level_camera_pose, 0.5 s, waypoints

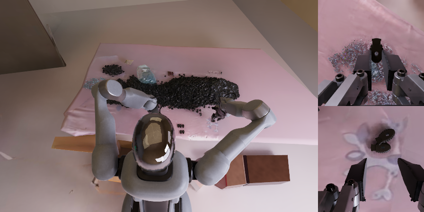R 447 1227 692, -1 98 17, 100 0 3, 41. L 5 1203 634, 24 97 -7, -87 18 -46, 15. Camera 1273, 0 83 56, 100 0 0
R612807423499598517600500503041 L501801408524597493413518454015

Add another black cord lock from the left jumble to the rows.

R612807423499598517600500503042 L529804405520596482402521504008
